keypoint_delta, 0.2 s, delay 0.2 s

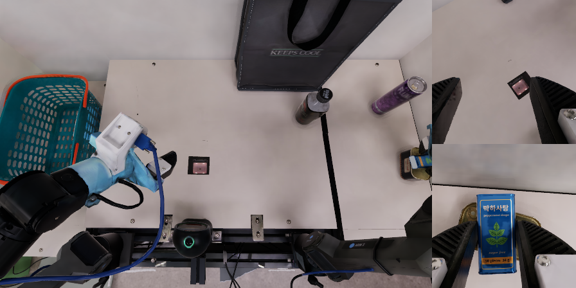R 620 641 129, 40 92 1, 6 -1 -100, 40. L -138 476 129, 38 78 51, 81 0 -59, 70. Camera 863, -1 96 27, 100 1 0

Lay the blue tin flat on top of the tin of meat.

R500501499497502527500500473 L500500500504499498496500503
